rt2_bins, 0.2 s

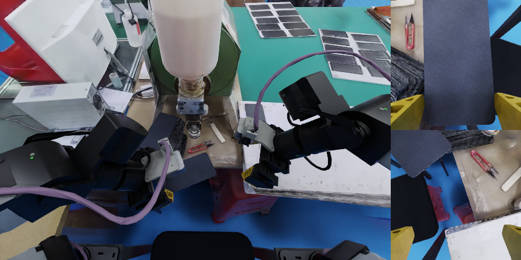R 230 -124 173, 12 51 -85, 96 -29 -4, 90. L 177 86 150, 18 -50 -85, -93 -36 2, 71. Camera 58 5 561, 54 2 -84, 2 -100 -1

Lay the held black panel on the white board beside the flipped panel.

0 122 132 128 128 128 140 9 129 121 126 128 127 117 82
